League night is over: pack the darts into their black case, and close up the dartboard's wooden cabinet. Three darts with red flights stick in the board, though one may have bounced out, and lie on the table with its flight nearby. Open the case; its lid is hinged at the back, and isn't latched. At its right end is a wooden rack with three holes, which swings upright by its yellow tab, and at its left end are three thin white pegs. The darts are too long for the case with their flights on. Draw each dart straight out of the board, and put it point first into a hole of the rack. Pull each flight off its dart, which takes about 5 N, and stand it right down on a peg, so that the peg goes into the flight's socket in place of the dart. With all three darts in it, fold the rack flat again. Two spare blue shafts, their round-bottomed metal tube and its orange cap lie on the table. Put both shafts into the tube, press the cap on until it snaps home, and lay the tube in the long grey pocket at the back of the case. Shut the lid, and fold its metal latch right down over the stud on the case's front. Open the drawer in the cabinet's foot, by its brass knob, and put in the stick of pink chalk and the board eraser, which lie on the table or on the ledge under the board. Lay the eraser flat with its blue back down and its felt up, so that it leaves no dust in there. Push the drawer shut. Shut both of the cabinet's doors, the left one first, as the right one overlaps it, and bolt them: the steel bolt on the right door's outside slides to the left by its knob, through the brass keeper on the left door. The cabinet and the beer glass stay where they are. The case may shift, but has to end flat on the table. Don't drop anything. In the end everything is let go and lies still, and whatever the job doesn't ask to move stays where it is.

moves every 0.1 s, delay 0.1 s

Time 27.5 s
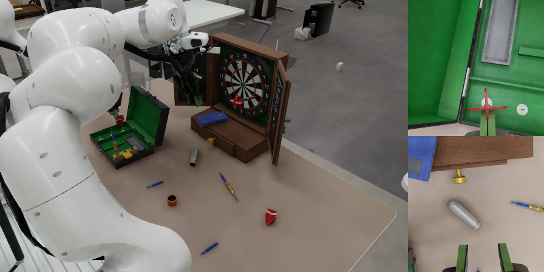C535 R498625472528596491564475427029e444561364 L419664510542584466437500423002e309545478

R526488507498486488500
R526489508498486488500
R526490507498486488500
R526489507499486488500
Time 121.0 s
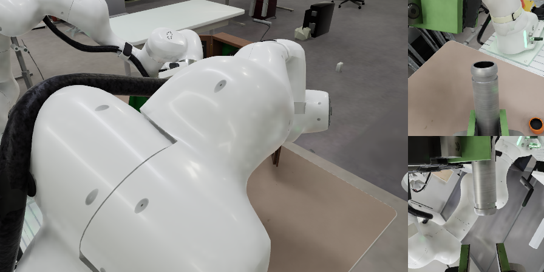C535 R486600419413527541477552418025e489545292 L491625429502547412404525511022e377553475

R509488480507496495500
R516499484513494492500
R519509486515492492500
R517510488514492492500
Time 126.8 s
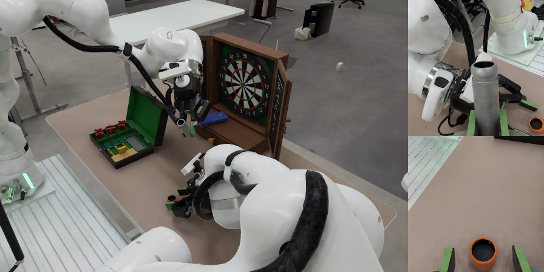C535 R479673416424550542548500588055e532572293 L491625429502547412404525511022e377553475

R495504504
R496502503
R497502502
R497502502501500500460
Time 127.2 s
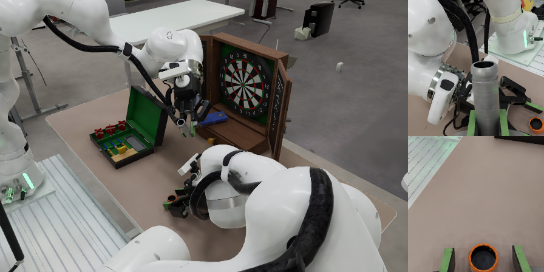C535 R477674417424550542548500588055e533573295 L491625429502547412404525511022e377553475

R498501501501500500460
R499500500500500501460
R500500500500500501460
R500500500500500500468
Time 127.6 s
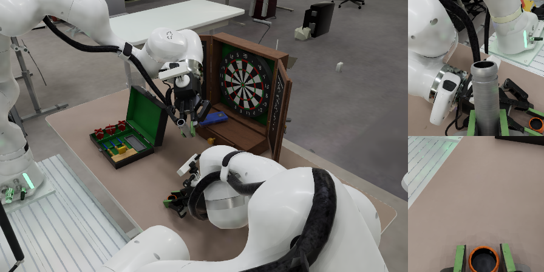C535 R476675417424550542548500588028e534574295 L491625429502547412404525511022e377553475

R500500500500500500472
R500500500500500500472
R500500500500500500472
R500486497498500501490 L499499503504502497490
R499473494497500503490 L498499506508503494490
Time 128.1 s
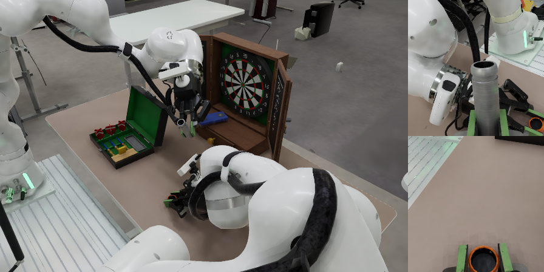C535 R476673417424549542548501588028e532573294 L491625429502548412404526513022e377553475

R499471489492500507490 L498498508510503493490
R498480486487501511490 L497499507509503493490
R496483491486500513490 L497501507509503493490
R496481494486500513490 L497500507509502493490
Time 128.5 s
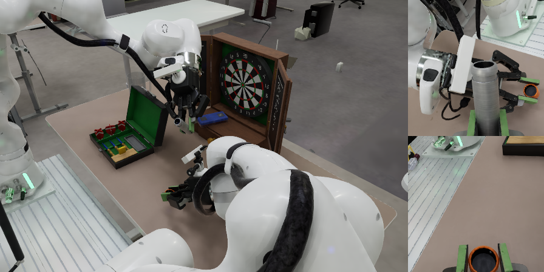C535 R475664413418545536548518586028e528569290 L490624432503558419408533521022e374551474

R497479495486500513490 L497499507509502493490
R497479496486500512490 L497499507509503493490
R497478498486499512490 L498500507509503494490
R496477499486499513490 L498500507509503494490
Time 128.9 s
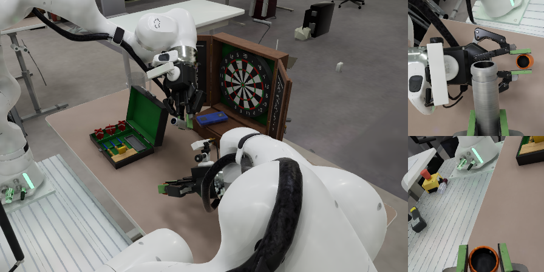C535 R473655411411535528542545579028e527567292 L489623435506568427413539529022e369548473

R497477501486500513490 L498500507509503493490
R497477502486500512490 L498499507510503493490
R497477503486500512490 L497499507510503493490
R497476505486500513490 L497499507509503493490
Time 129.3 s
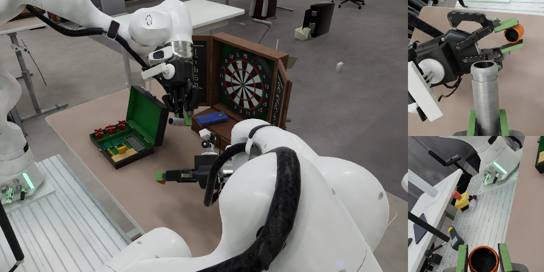C535 R471645411405523522531567567028e528567295 L489622438510577437419543539022e365547472

R498477506486500513490 L497500508509502493490
R498477507486500513490 L498500507509502493490
R498477509486500513490 L498499506509503493490
R498477509486500513490 L498500507509503493490
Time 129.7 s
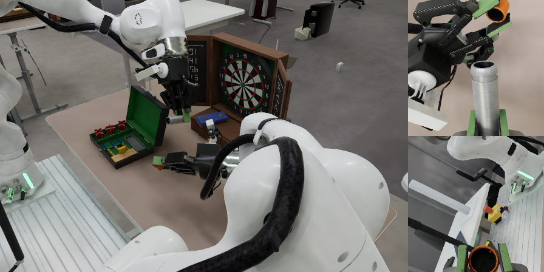C535 R470635414402508519517585550028e529567298 L488622441516583447425545548022e359545471

R499478509486500513490 L499501505506502496490
R500478510487500513490
R500480511487500513490
R500481512486500513490
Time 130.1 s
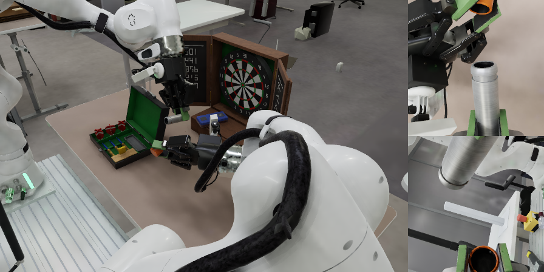C535 R469626418402493520500595531028e531569302 L487622442518586452428545553022e357544471

R501482513486500513490
R502483513486501513490e509510504
R503486514487501513490e510512503
R504489512488500511490
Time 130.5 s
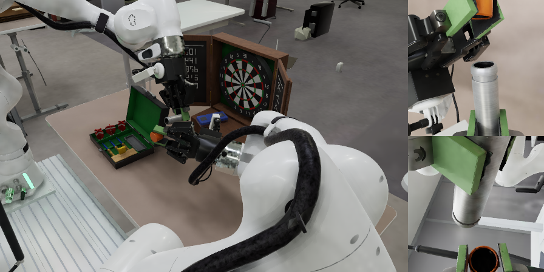C535 R469619424405479523481598511028e534571305 L487622442518586452428545553022e357544471

R503494508492500507490
R502495508496500503490
R503497507498500502490
R503497508498500502490
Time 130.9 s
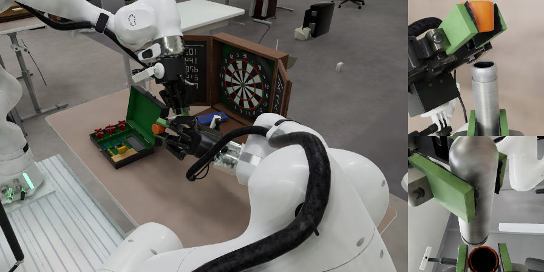C535 R470616427407473526472596501028e536573306 L487622442518586452428545553022e357544471

R503497507498500502490
R503497506498500502490
R504498506
R502498506499499502490
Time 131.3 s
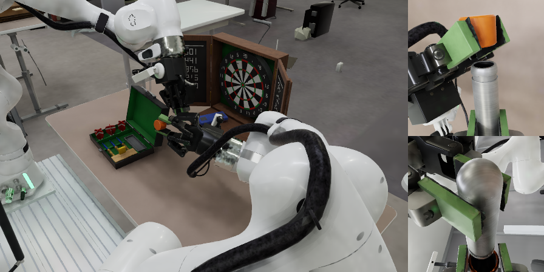C535 R471615430408471527470595499028e536574308 L487622442518586452428545553022e357544471

R501499504
hold
hold
hold
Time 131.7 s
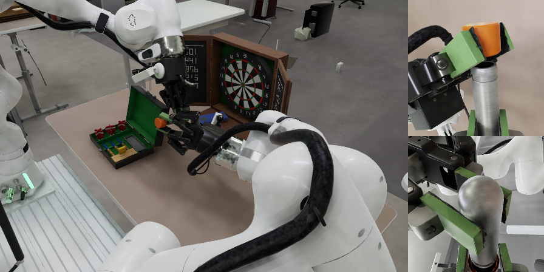C535 R472614432408470527468595498028e537575309 L487622442518586452428545553022e357544471

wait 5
R503501503500501500490
R505503506500502499490
R505503507
R502502505
R502502505
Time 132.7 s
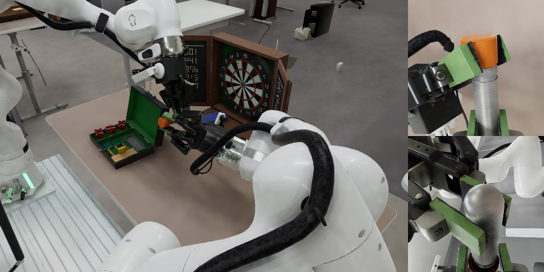C535 R474615433409471528469595498028e538575310 L487622442518586452428545553022e357544471

R504502505
R505502506
R505502506
R504501504
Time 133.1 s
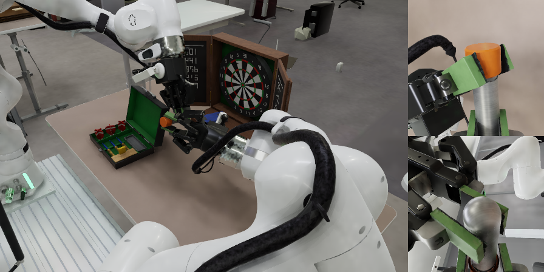C535 R475616435409471528469595498028e538576311 L488622443519586452428545553022e357544471

R505501505 L499499498
R504501505 L499499499
R504502505
R503502504
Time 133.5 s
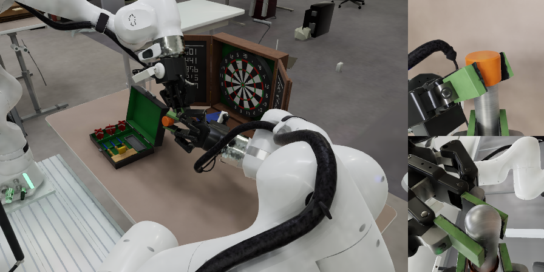C535 R476616436408471528469595498028e539577312 L488622443519586452428545553022e357544471

R503501503 L499500498
R502501501 L499499498
R500500500 L499499498
L499499498
hold
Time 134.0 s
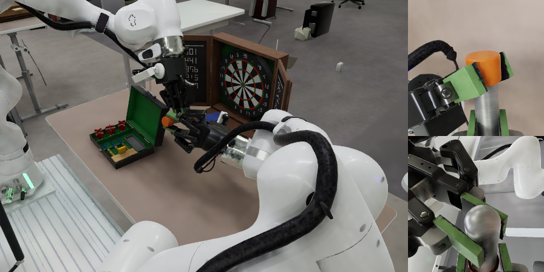C535 R476616436408470527469595498028e539577312 L487622442518586452428545553022e357544471

R501500502
R501500502
hold
hold
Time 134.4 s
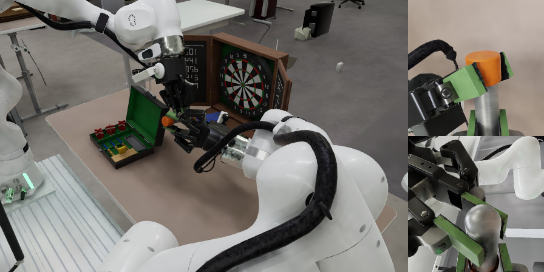C535 R476616436409471528469595498028e539577312 L487622442518586452428545553022e357544471

hold
hold
R501501501499500500518
R501501501499500500518
R501501501500500500518
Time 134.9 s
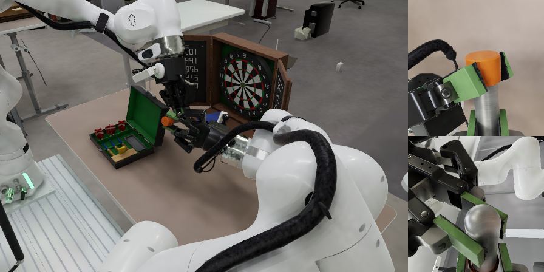C535 R476616436409471528469595498032e539577312 L487622442518586452428545553022e357544471

R498499498501499500511 L502501502
R506502487 L503503504
R517506476499500498500 L502502502
R523506471 L502500501
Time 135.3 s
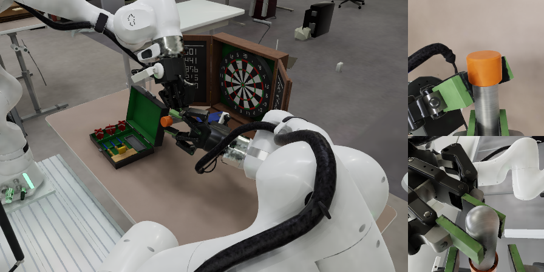C535 R478617434408472529470595498046e538576310 L487622442518586452428545553022e356544471

R511504471497504493500 L490502511501492501490
R498505474495507487500 L478504521503484503490
R494503482495505489500 L479502516503489502490
R505507498496505491494 L480503512503489502490
